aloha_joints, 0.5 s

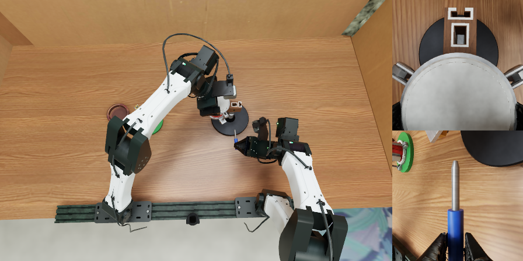R joints -11 66 30 -41 -46 2, 210 -168 105, 30 68 -67, 0 -70 -71, 11. L joints -36 125 116 -63 22 49, 358 -93 159, 0 -46 -89, -100 -2 1, 88. Camera 4 -19 907, 32 0 -95, -3 -100 -1
[-0.626, 2.184, 2.017, -1.108, 0.387, 0.855, 0.91, -0.190, 1.157, 0.525, -0.711, -0.806, 0.034, 0.12]

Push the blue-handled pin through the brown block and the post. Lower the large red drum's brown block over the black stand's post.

[-0.629, 2.165, 1.929, -1.035, 0.377, 0.850, 0.49, -0.135, 1.323, 0.662, -0.624, -0.784, 0.118, 0.00]
